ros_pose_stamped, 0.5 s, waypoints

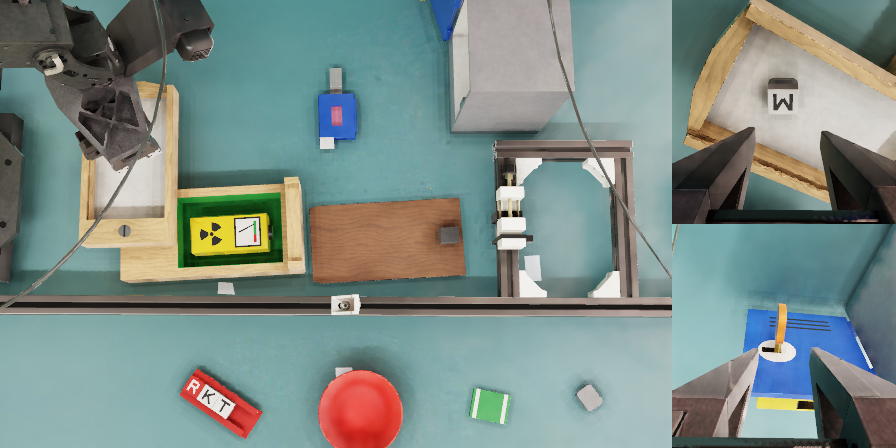R 281 -117 162, 0 0 -100, -95 -30 0, 29. L 74 245 88, 0 1 -100, -86 -50 0, 36. Camera -162 14 804, 18 1 -98, 1 -100 -1
right_pose: {position: {x: 0.2810, y: -0.1174, z: 0.1624}, orientation: {x: -0.808, y: 0.590, z: -0.002, w: 0.001}}
right_gripper: {position: 0.0289}
left_pose: {position: {x: 0.0740, y: 0.2454, z: 0.0884}, orientation: {x: -0.867, y: 0.498, z: 0.002, w: 0.003}}
left_gripper: {position: 0.0358}

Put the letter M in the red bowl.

right_pose: {position: {x: 0.2809, y: -0.1174, z: 0.1624}, orientation: {x: -0.807, y: 0.591, z: -0.002, w: 0.002}}
right_gripper: {position: 0.0281}
left_pose: {position: {x: 0.0763, y: 0.2432, z: 0.0546}, orientation: {x: -0.864, y: 0.504, z: 0.002, w: 0.001}}
left_gripper: {position: 0.0346}
